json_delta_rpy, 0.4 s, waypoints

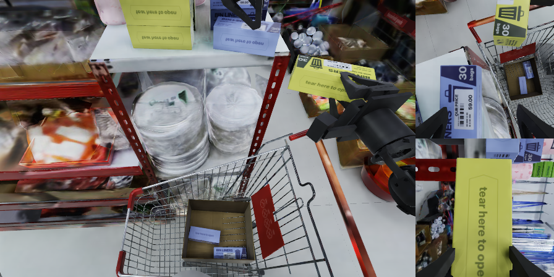R 518 -42 0, 85 53 -1, 2 0 100, 46. L 558 146 90, 15 -44 -88, -99 -11 -11, 68. Base. Head 21 53. Camera 134 79 254, 56 22 -80, 36 -93 -1

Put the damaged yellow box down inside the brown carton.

{"right": {"position": {"x": -14.0, "y": 29.7, "z": -4.1}, "rotation": {"roll": 0.1, "pitch": 0.2, "yaw": 0.5}, "grip": 0.32}, "left": {"position": {"x": -27.0, "y": -38.5, "z": -13.7}, "rotation": {"roll": -1.1, "pitch": 4.4, "yaw": -1.8}, "grip": 0.77}, "base": {"forward": -0.1, "left": 0.0, "turn_left": 0.0}}
